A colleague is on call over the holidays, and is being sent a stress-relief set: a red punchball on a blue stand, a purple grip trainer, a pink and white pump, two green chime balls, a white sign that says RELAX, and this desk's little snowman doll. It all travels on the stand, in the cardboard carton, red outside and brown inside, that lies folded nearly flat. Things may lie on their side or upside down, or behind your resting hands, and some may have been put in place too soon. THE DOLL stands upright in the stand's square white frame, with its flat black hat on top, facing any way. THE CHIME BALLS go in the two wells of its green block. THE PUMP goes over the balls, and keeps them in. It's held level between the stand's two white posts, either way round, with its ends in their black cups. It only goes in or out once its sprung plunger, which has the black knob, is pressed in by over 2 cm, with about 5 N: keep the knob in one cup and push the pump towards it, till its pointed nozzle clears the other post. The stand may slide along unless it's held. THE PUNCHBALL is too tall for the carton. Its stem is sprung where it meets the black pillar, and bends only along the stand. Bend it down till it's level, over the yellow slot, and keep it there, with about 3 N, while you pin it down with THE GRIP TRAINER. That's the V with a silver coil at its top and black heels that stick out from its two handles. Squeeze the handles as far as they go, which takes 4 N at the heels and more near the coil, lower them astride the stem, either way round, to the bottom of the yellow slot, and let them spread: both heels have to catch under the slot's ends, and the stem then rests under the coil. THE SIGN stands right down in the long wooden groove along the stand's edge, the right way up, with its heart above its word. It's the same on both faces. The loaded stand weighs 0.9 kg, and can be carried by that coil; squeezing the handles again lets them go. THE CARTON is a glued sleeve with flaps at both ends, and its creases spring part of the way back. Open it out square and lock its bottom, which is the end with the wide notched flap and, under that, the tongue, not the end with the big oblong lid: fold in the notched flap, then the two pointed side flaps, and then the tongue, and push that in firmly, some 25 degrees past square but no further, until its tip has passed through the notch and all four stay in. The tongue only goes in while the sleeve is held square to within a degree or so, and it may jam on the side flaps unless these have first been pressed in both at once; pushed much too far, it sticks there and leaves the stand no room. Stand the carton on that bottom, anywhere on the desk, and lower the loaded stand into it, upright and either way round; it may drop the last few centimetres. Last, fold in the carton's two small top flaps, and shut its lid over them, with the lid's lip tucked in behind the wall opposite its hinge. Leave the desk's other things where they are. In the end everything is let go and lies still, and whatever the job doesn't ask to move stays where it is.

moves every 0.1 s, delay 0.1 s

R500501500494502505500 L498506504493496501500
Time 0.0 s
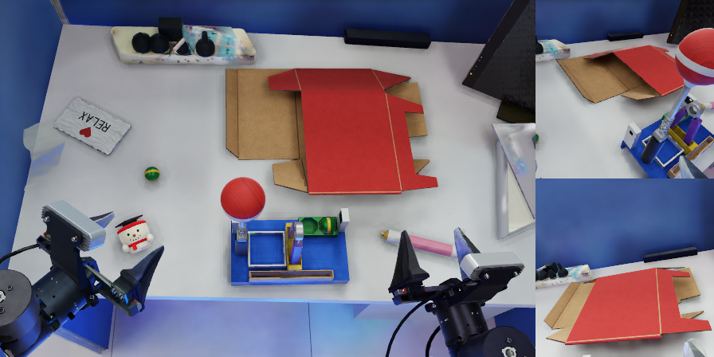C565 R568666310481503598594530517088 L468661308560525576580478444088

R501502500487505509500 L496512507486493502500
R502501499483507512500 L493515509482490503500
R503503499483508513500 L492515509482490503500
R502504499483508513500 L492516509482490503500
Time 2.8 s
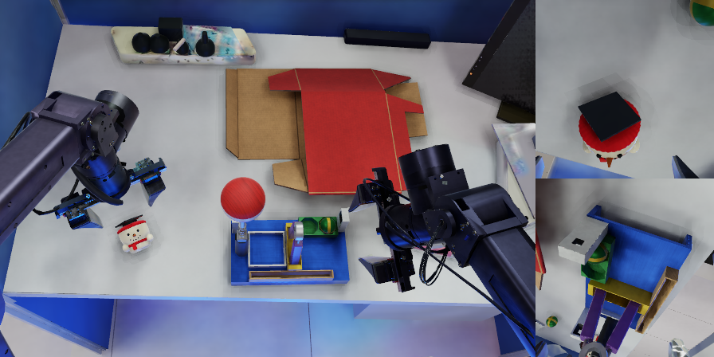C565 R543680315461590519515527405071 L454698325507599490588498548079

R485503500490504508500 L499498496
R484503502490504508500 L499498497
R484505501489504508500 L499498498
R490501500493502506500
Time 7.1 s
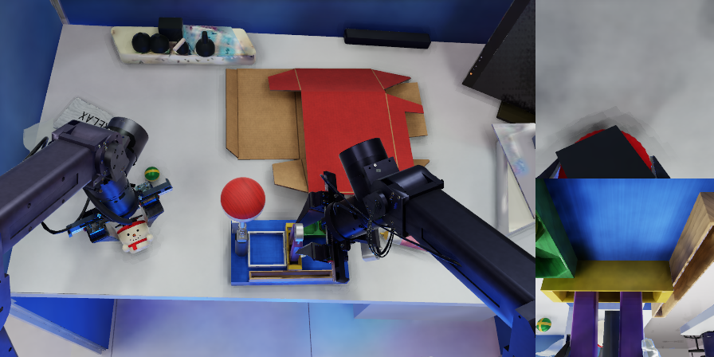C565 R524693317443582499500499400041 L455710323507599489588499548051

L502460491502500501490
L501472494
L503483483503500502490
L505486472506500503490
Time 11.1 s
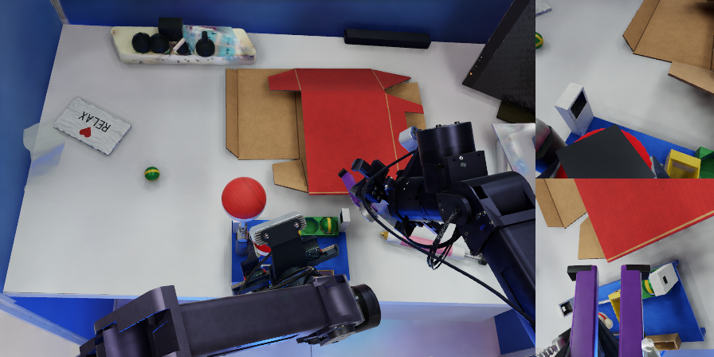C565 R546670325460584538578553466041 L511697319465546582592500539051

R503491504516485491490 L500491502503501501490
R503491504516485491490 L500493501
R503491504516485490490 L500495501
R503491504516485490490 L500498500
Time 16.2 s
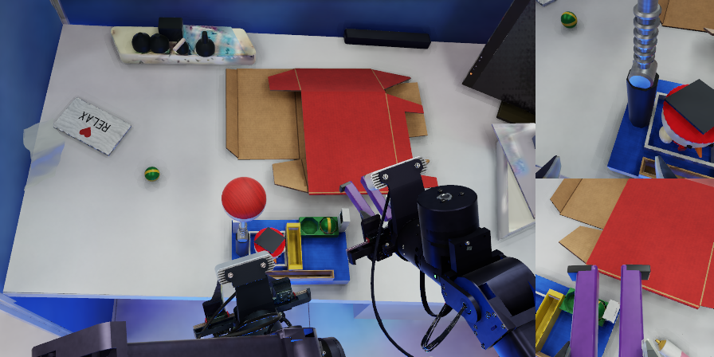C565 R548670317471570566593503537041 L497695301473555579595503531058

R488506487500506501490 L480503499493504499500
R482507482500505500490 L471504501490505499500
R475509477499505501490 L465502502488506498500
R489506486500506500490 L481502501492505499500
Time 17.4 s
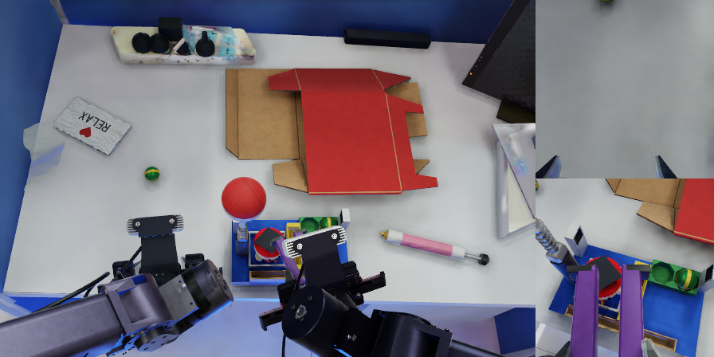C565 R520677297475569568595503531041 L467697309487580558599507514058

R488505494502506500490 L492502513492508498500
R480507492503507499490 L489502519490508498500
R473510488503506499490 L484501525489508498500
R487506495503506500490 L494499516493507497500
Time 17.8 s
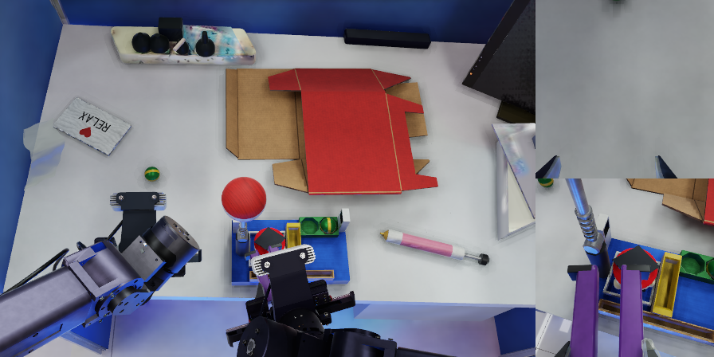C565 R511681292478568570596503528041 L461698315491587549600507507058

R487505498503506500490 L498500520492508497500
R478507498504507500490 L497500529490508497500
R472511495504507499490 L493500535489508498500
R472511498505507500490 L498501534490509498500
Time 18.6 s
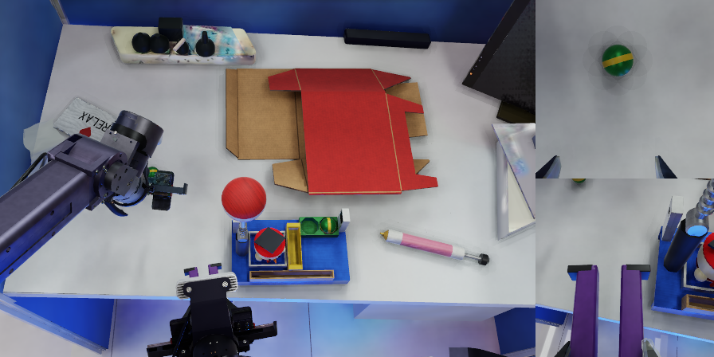C565 R489690289484565574598504517041 L457699338499596529600504493058

R480508513506506499490 L506499528493506497500
R475513514505507499490 L506500536493505497500
R488506511505505499490 L504500521495504498500
R493504518505506498490 L504499505497503498500
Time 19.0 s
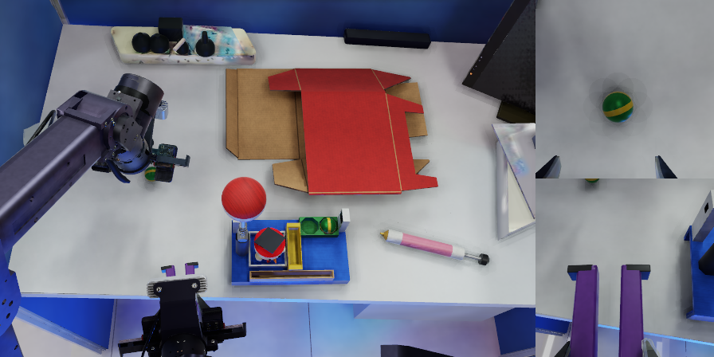C565 R480694291487564576599504513041 L458699349501598522599502488058

R489506527506506498490 L504498499499502498500
R487511532506507498490 L504498501
R492508535505506498490 L503499501
R496505538505505498490 L503499501
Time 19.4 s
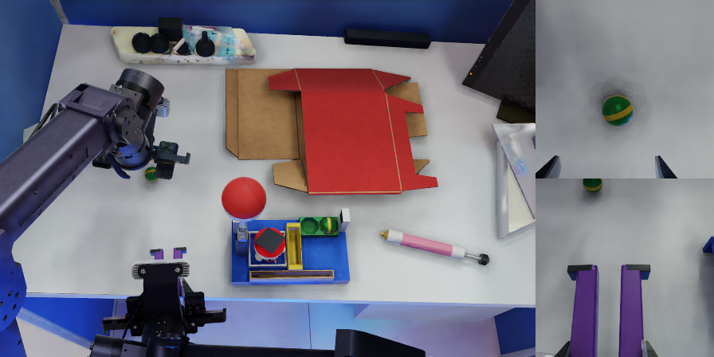C565 R472699301492562578600505506041 L458699349501598520599502487058

R499505540505504498490 L503499501
R499509537505504498490 L502499501
R499510531505503498490 L501499501
R501509526504503498490
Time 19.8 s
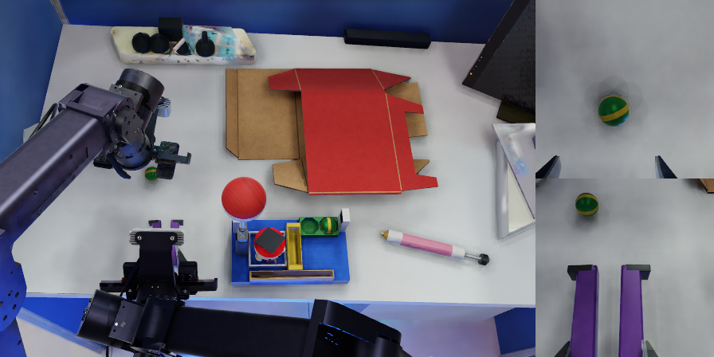C565 R470704314495560580600505502041 L459699349502598520599500486058

R502503516504502498490
R503506508503502498490
R504509504503501498490
R506511503503501497490
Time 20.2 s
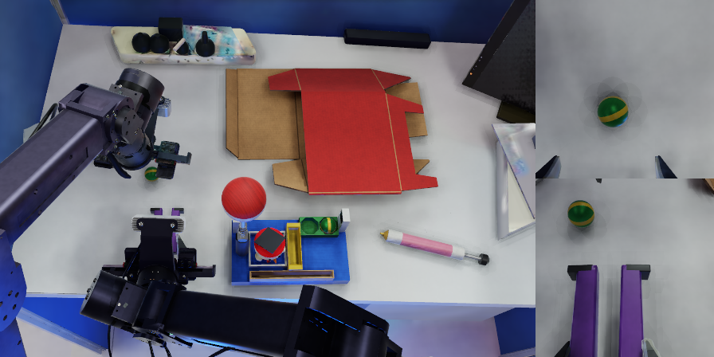C565 R469708318496559581600506501041 L459699349503598520599500486058

R506505503503502497490
R506504503502502498490
R506504503502502498490
R506505502503502498490
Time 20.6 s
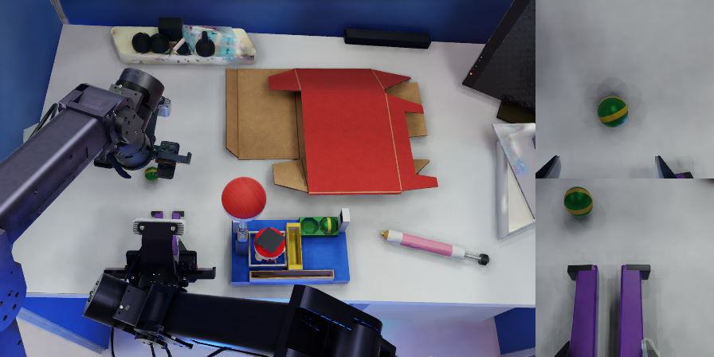C565 R469710319496559581600505501041 L459699349503598520599500486058

R506507501502502497490
R506507502502502498490
R506504503503502498490
R506501502502501498490
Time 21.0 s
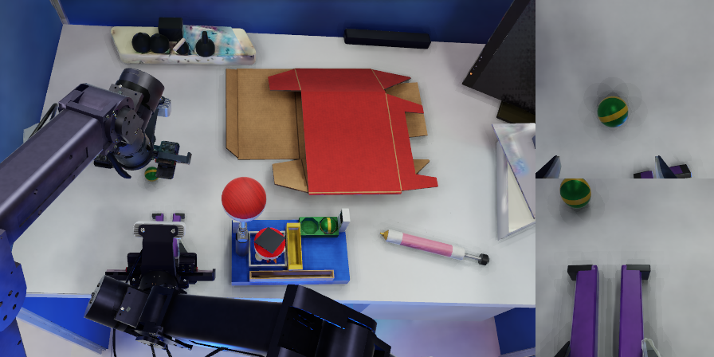C565 R469713319496558581600505501041 L459699349503598520599500486058

R507501501502501498490
R507501500501501498536
R506501500500501497536
R506501500500501497525
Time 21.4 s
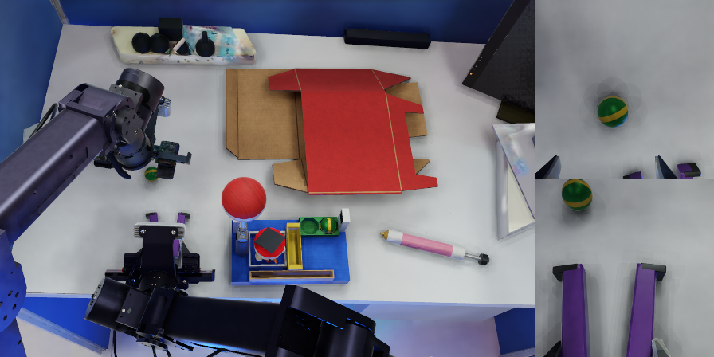C565 R469713319496557582600506501061 L459699349503598520599500486058

R505500500501501498506
R503499501
R502499501
R501498501
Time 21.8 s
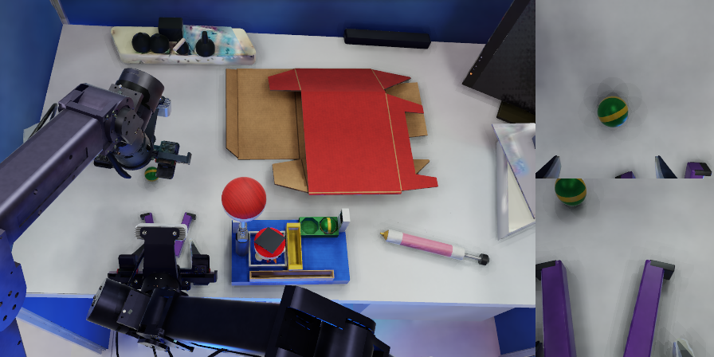C565 R470714318498557582600503501075 L459699349503598520599500486058

hold
hold
hold
hold
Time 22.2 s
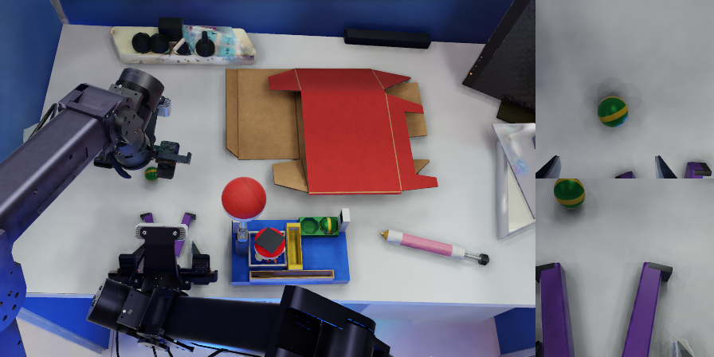C565 R470713319498557582600503500075 L459699349503598520599500486058

R502491488499501501500 L500509502
R504483475 L500519504
R505477468499502501500 L501525506
R503485477 L501520504
R514489483497507503500 L501517504
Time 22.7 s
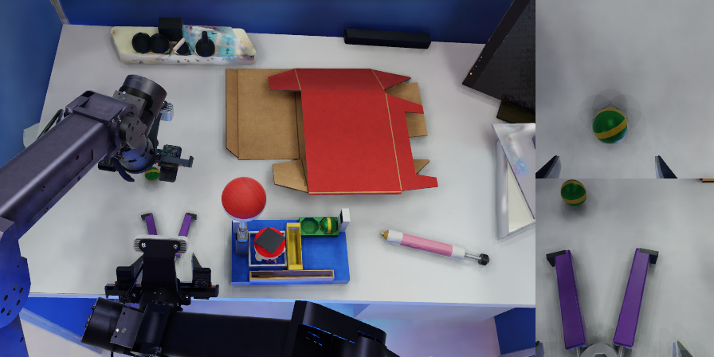C565 R471707310498557582600504500075 L459705350503598521599500486058

R524488482495512506500 L500519504
R525488481495512507500 L500520503
R527492480493512508500 L500517503
R530493478491514509500 L501514503
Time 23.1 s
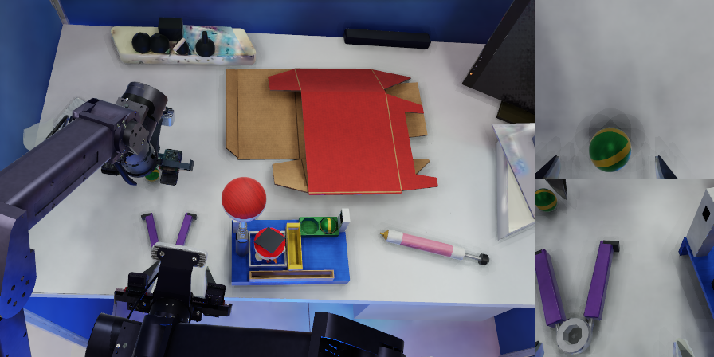C565 R479702304505561579599510486075 L459711352503598521599500486058

R524494483493512507500 L500512502
R526495486493512507494 L500508500
R533496485492514508494 L500504500
R525496488493511506500 L500504499
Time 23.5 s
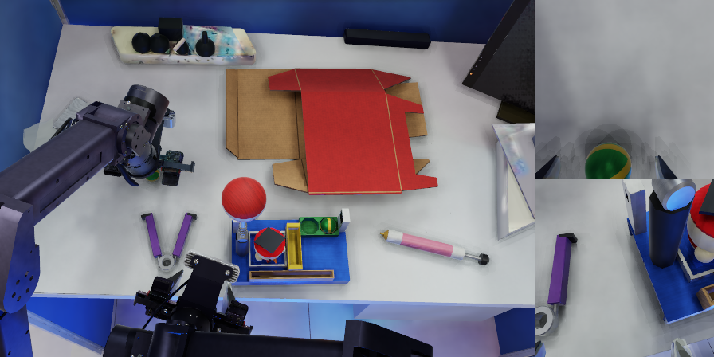C565 R488698298510567573594519470072 L459713352503598521599500486058

R526498491493512506500 L500504499
R533499491492514508500 L500503499
R527498494493511506500
R526498495493511506500 L500501500499500500460
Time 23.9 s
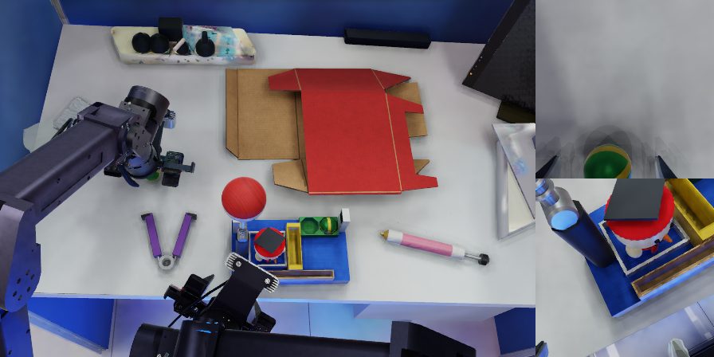C565 R500695295515574566585525453070 L459714352503598521599500486058

R532499495492513507500 L500500500499500500460
R526499496493511506500 L500500500499500500471
R523500497494510505494 L503484502501500500487
R525502497493510505494 L506470503502500500487
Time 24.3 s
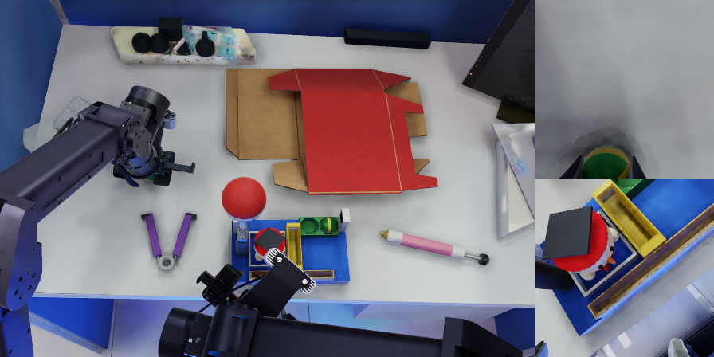C565 R509694295516579559576528441069 L459714352503598520599500486027

R529500498493511506500 L507461504502500499487
R529500498493512507500 L513463508504499499490
R529500498493512507500 L519469512506498498490
R528501499493511506500 L524473513507498498490
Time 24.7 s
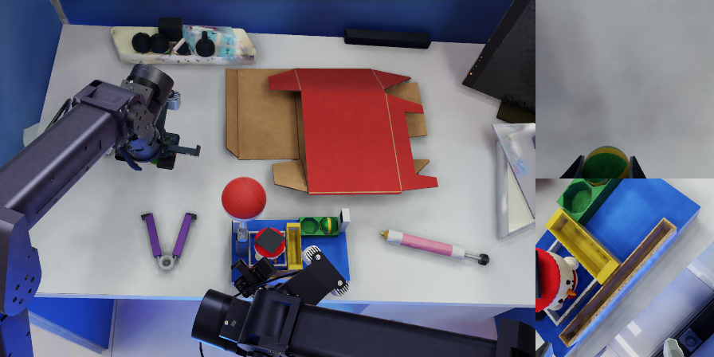C565 R519693296517584551564530429065 L464701356505597524599499485027

R517502498494507503500 L514485508504498499490
R517502498494507504495 L514488510504497499490
R524502499494509505495 L520484514506497499490
R529500501493511506500 L526478518508497498490
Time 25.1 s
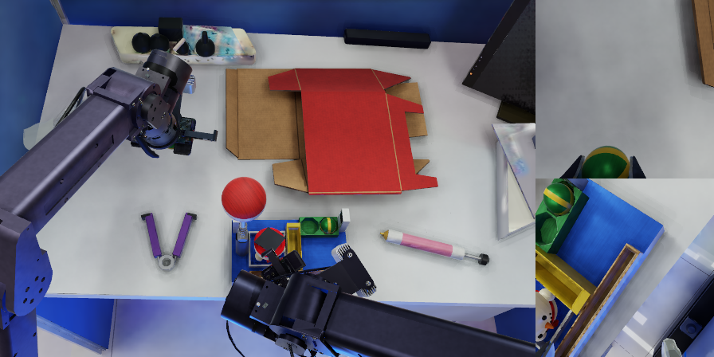C565 R529692297517588544551530419061 L472694361507594532599497487027

R517502499494506504500 L517486511505498499490
R517503499494506504500 L515487511505497499490
R523503500494508505500 L520484514507496499490
R528501503493510506500 L527478517509497497490
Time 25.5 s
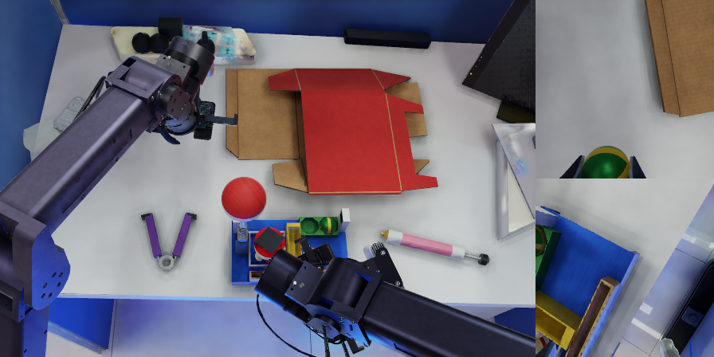C565 R536692298516591538540529413061 L479689366508592538599496488027

R516502500495505504500 L518486510506498498490
R516503500494505504495 L516487510505497499490
R522503502493507506495 L522484513507496498490
R528502504493509507500 L529480514509496497490
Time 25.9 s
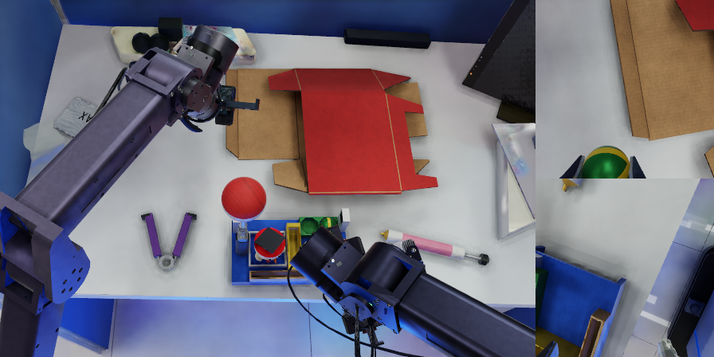C565 R546691300514594530525526407057 L489682372510587547599494490027

R516502501495504504500 L520487507506498498490
R516503502495504504500 L520490504506496498490
R523504505493507506500 L526488505507495497490
R528503508493509507500 L534485504509495496490
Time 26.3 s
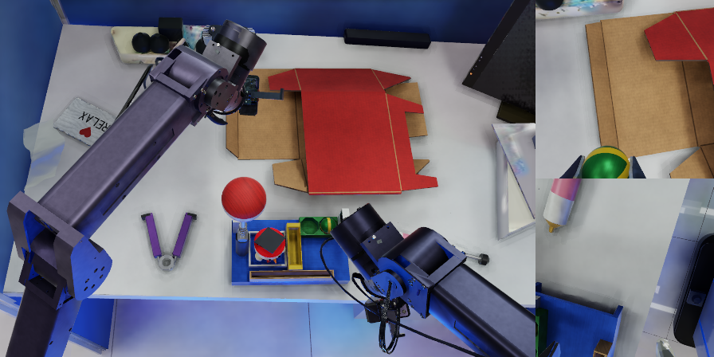C565 R554691303511596525515523404056 L498679374512584554599491492027

R527504509493508508500 L537488496508495495490
R527504511494508508500 L534492493508494495490
R526504514494508508500 L534492493509494494490
R514503509496503506500 L521493498507495496490
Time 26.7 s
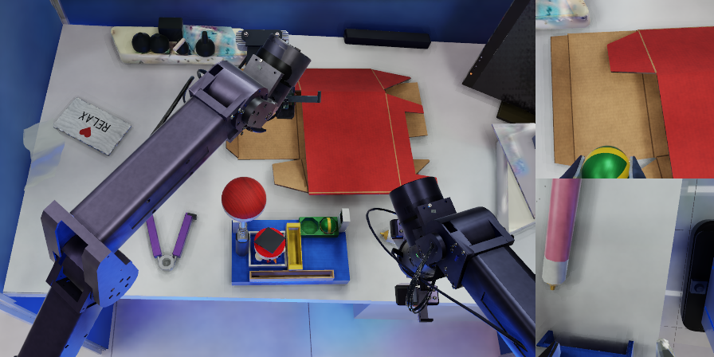C565 R568692308506599515496516401056 L514675371514577563599486495027

R514504511496503506494 L520494495506495496490
R521505515495506507494 L523494492506495495490
R528506519495509507500 L530492488508494493490
R516504513497505506500 L524495490506496494490
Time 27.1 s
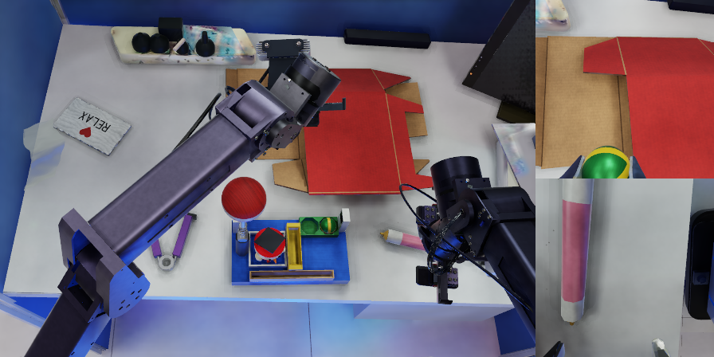C565 R576693313502599511487511401051 L522675368515573567598482498027

R516504513497504507500 L516501486503496498490
R521504516496507508500 L510505481501495500490
R527506518494509508500 L511507475501495501490
R516504511496505507500 L510502479501497500490
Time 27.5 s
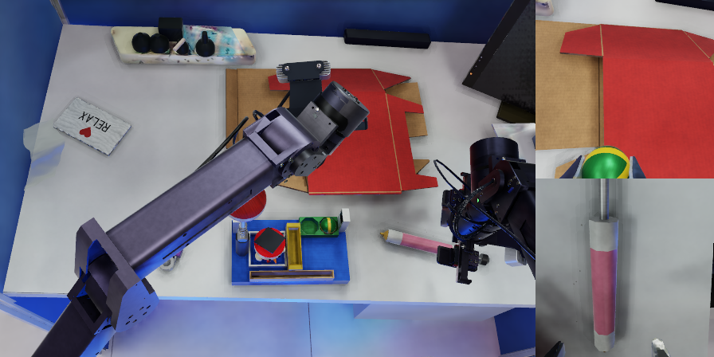C565 R585695320497600507475506403051 L529678361513572568598481501027

R503503503498501505500 L504500480501497501490
R496501500499499503500 L498505477499496503490
R495501500499499503500 L497510472498495505490
R496501500 L500505479499497503490
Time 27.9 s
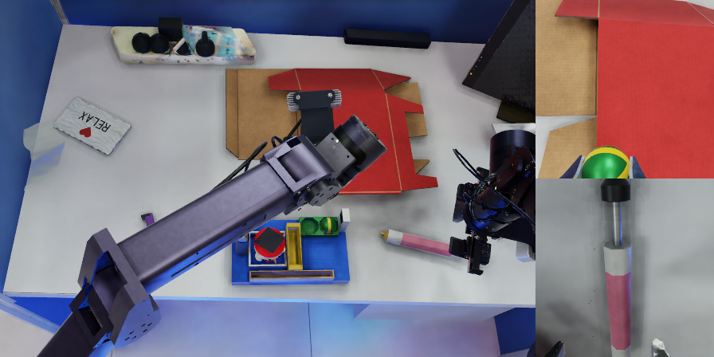C565 R589695322494600505471503404051 L532684349508575566599486503027

R496501499 L498505479498497503490
R496501499 L495507477497497504490
R497501500 L493511474497497506490
L497506479499498504490
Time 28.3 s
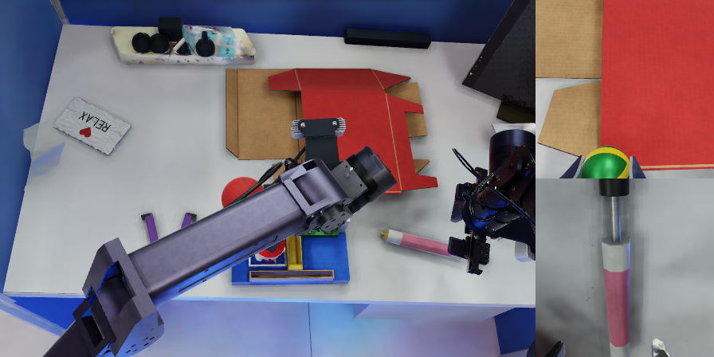C565 R588696322493600504472502404051 L532689341504579562599491505027

L497503484499497503490
L496501487500497503490
L495502489500497503490
L497503489500498503490
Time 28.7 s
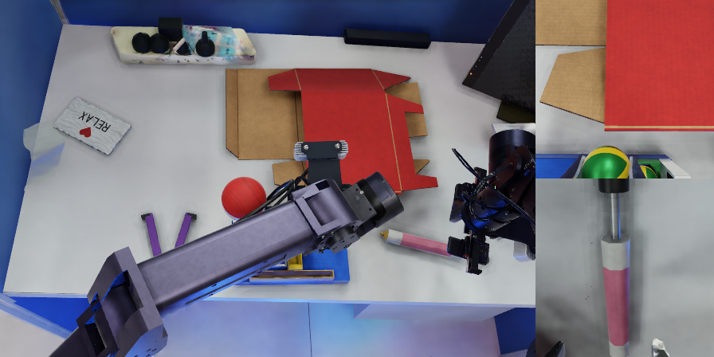C565 R588696322492600504472501404051 L531692333499581558600496506027

L497502491500498502490
L497502494500498502490
L497502495
L498502495501499502490
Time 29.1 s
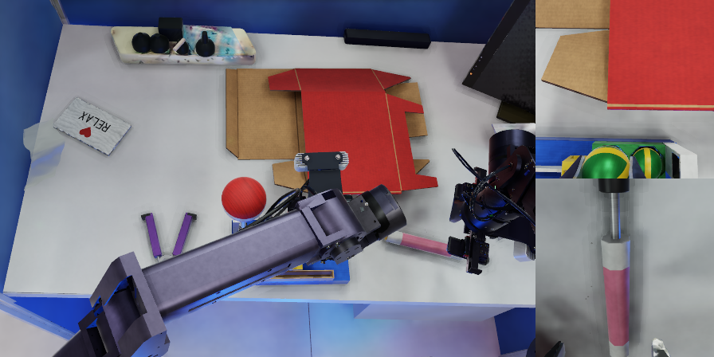C565 R588696322492600504472501404051 L531694330498582557600498507027

L498502494501499503490
L498501495
L497500498
L497499501
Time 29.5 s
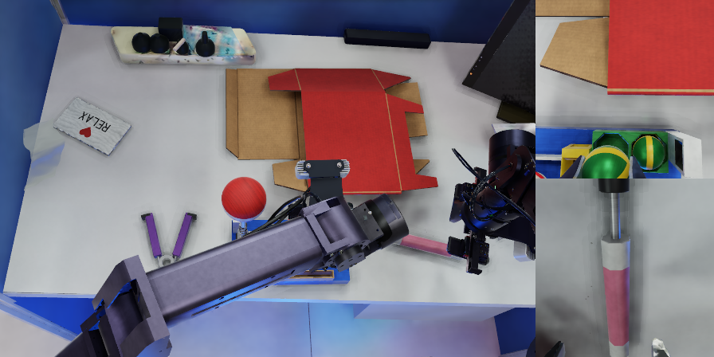C565 R588696322492600504472501404051 L531695327496583556600500507027

L497498502
L498497502
L498496502
L498496502
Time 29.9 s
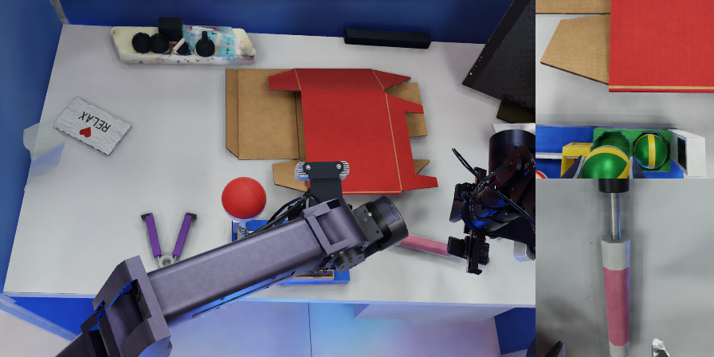C565 R588696322492600504472501404051 L531695327496583556600500507027

L499497502
L499498501
hold
hold
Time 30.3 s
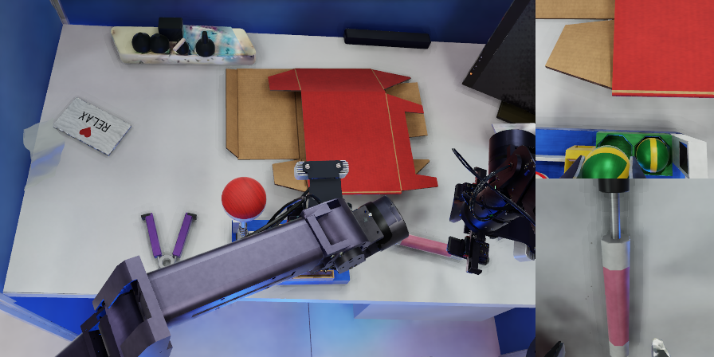C565 R588696322492600504472501404051 L530695328495582557600501508027

hold
L500514500
L500529499
L502528500
L504519501
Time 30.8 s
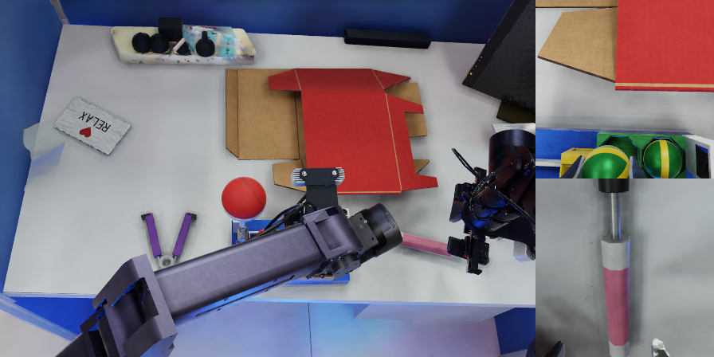C565 R588696322492600504472501404051 L529701327494582557600502508027

L504510501
L502507500
L501504500499500500514
L500504500499500500509
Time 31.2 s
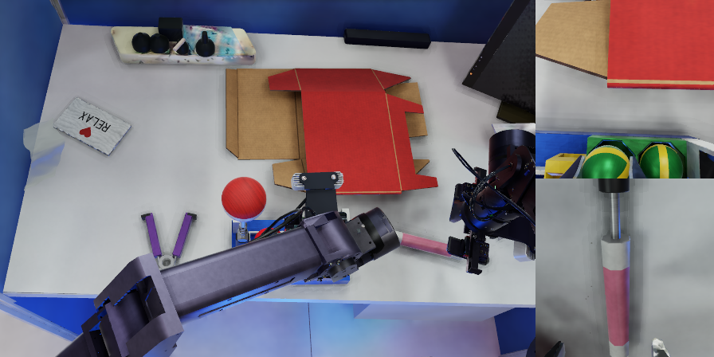C565 R588696322492600504472501404051 L530704328495582558600500508030

L500504500
L498504499
L499504499
L499504499
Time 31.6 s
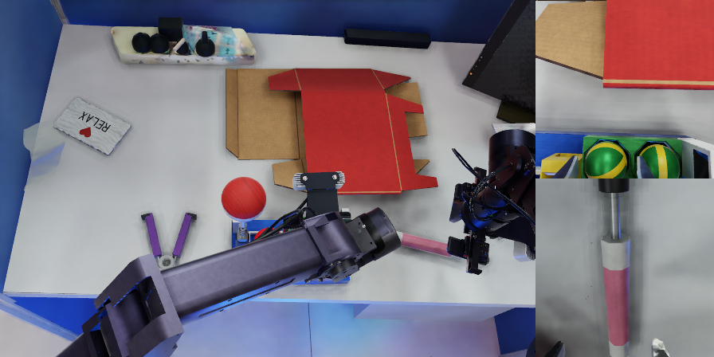C565 R588696322492600504472501404051 L531704328496581558600500508036

R499510500 L499489496
R497520500 L498474493
R497527501 L499462493500501499500
R498518503 L501469494
R499514504 L499481482502505497500
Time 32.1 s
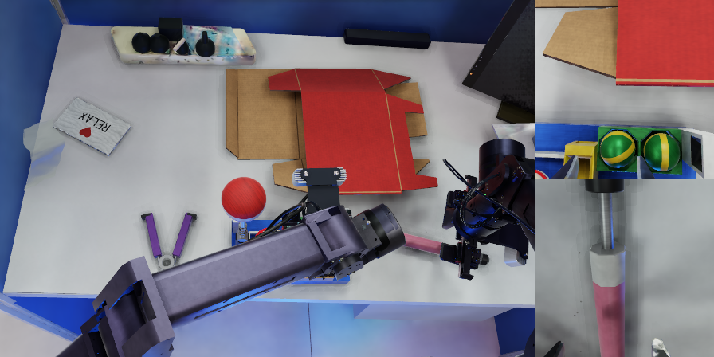C565 R587703321492600503473500404051 L530697326494582557600502508036

R498516503500502500500 L496492469502508497500
R497520501 L499491463503511495500
R498514501 L504489477504508495500
R500509502 L502492479503507495500
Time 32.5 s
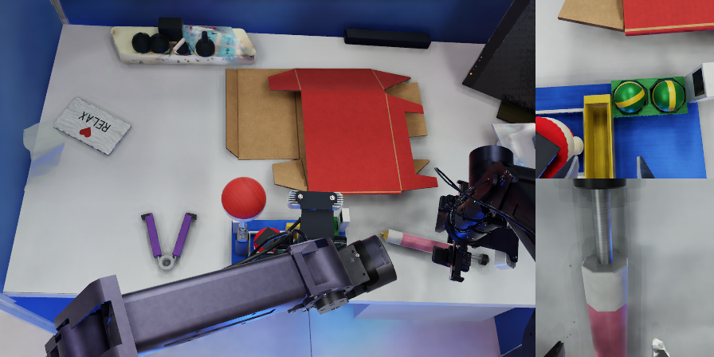C565 R586709322492600502472500404051 L527694313501581558600500497036

R500508502 L497495472503508495500
R499510500 L497494465504511495500
R499507500 L503492476504508495500
R500504500 L500494479504509495500
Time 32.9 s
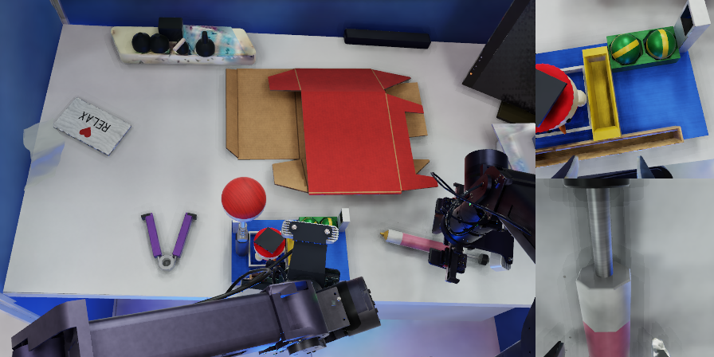C565 R586712322492600503472500404051 L525695301510580559599498486036

L494495474505512495500
L495494472505513494500
R500501500500501500460 L496493474506516493500
R500501500500501500460 L491495477506519493500
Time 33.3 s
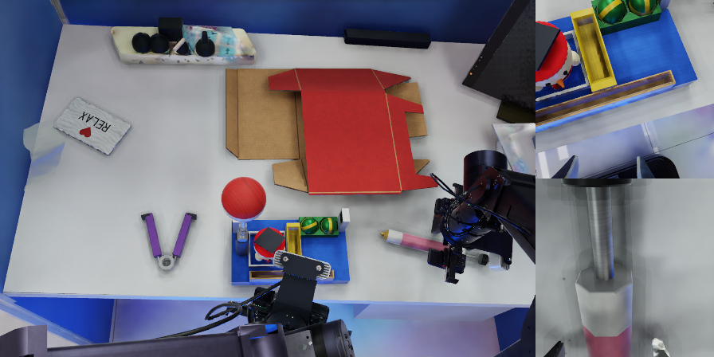C565 R586712322492600503472501404044 L521696292521578559596496472036

R498486500500500500464 L493495483505519493500
R495471500500499500480 L497495488504517493500
R494462500501499500480 L498495491504516493500
R485466499500499501480 L497495493504516494500
